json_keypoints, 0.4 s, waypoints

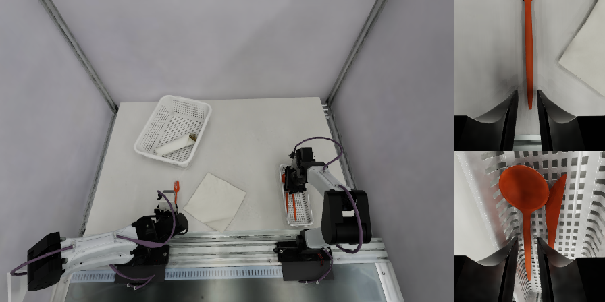R 242 -279 22, 24 15 -96, -10 -98 -18, 21. L 141 204 25, 72 0 -70, -1 -100 -1, 20. Camera -120 -27 983, 51 0 -86, -2 -100 -2
{"right": {"points": [212.9, -297.1, 136.9, 244.0, -259.0, 25.5, 239.8, -299.2, 18.2]}, "left": {"points": [55.0, 203.1, 109.1, 140.8, 183.5, 25.2, 141.2, 223.7, 25.8]}}

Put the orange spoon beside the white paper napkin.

{"right": {"points": [212.9, -296.8, 136.9, 244.2, -258.7, 25.5, 239.7, -299.5, 18.1]}, "left": {"points": [55.9, 201.7, 110.6, 142.0, 181.1, 27.1, 142.5, 221.3, 27.3]}}
